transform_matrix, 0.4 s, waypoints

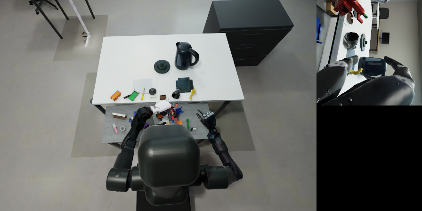R 387 -243 151, 79 59 -16, 13 9 99, 44, tips 0 95 168, -4 159 182, -10 98 117, -31 99 119, -48 100 120. L 401 -72 128, -22 -56 -80, 56 -74 37, 17, tips -7 114 157, -7 158 166, 8 110 110, 33 113 109, 41 114 111. Camera 40 24 1092, 40 1 -92, -2 -100 -2
right matrix: -0.599 0.133 0.790 0.387 0.801 0.091 0.592 -0.243 0.007 0.987 -0.161 0.151; gripper: 0.044; thumb: 0.000 0.095 0.168; index: -0.004 0.159 0.182; middle: -0.010 0.098 0.117; ring: -0.031 0.099 0.119; little: -0.048 0.100 0.120
left matrix: 0.800 0.559 -0.216 0.401 0.368 -0.743 -0.560 -0.072 -0.473 0.368 -0.800 0.128; gripper: 0.017; thumb: -0.007 0.114 0.157; index: -0.007 0.158 0.166; middle: 0.008 0.110 0.110; ring: 0.033 0.113 0.109; little: 0.041 0.114 0.111

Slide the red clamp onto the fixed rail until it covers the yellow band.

right matrix: -0.573 -0.115 0.811 0.392 0.674 0.497 0.547 -0.214 -0.466 0.860 -0.207 0.141; gripper: 0.042; thumb: 0.000 0.096 0.168
left matrix: 0.798 0.563 -0.217 0.401 0.371 -0.741 -0.560 -0.071 -0.476 0.367 -0.800 0.127; gripper: 0.000
